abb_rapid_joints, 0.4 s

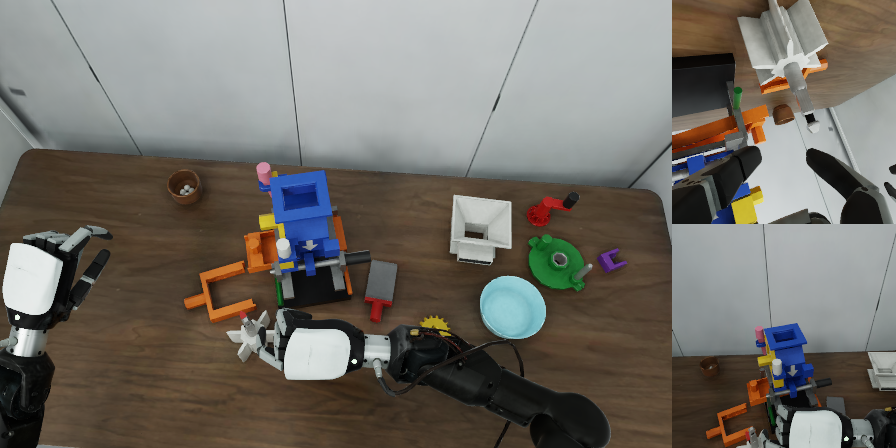R joints -42 -36 61 -18 -91 -9 -23, 324 58 152, 62 59 -51, -51 80 31, 33, tips -6 128 181, -6 180 177, -16 123 108, -30 128 112, -51 130 118. L joints 4 40 13 -27 35 -3 1, 407 320 248, 66 -46 -59, 54 -26 80, 18, tips 44 143 166, 43 179 163, 39 129 100, 54 131 101, 76 130 103. Camera 102 -56 1005, 44 4 -90, 8 -100 0
T_ROB_R: MoveAbsJ [-41.6,-36.4,61.0,-17.8,-90.7,-9.3,-22.5], vmax, fine, tool0;
T_ROB_R: g_MoveTo 33.2;
T_ROB_R: Set_thumb [-5.5,128.2,181.4];
T_ROB_R: Set_index [-6.4,179.5,177.2];
T_ROB_R: Set_middle [-16.2,122.8,108.5];
T_ROB_R: Set_ring [-29.8,128.3,112.1];
T_ROB_R: Set_little [-51.0,129.9,118.1];
T_ROB_L: MoveAbsJ [3.5,40.1,13.1,-26.8,34.6,-3.2,1.5], vmax, fine, tool0;
T_ROB_L: g_MoveTo 18.4;
T_ROB_L: Set_thumb [44.3,143.0,166.3];
T_ROB_L: Set_index [43.0,178.8,162.6];
T_ROB_L: Set_middle [39.4,128.6,100.3];
T_ROB_L: Set_ring [54.3,130.8,101.3];
T_ROB_L: Set_little [76.0,130.2,103.0];

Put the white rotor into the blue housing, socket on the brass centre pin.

T_ROB_R: MoveAbsJ [-46.8,-34.7,66.4,-16.8,-95.4,-10.0,-21.5], vmax, fine, tool0;
T_ROB_R: g_MoveTo 30.2;
T_ROB_R: Set_thumb [-5.9,127.5,181.6];
T_ROB_R: Set_index [-6.5,180.3,177.3];
T_ROB_R: Set_middle [-16.2,122.9,108.4];
T_ROB_L: MoveAbsJ [3.6,40.1,13.1,-26.8,34.8,-3.3,1.7], vmax, fine, tool0;
T_ROB_L: g_MoveTo 24.8;
T_ROB_L: Set_thumb [44.0,143.6,166.1];
T_ROB_L: Set_index [42.8,178.1,162.4];
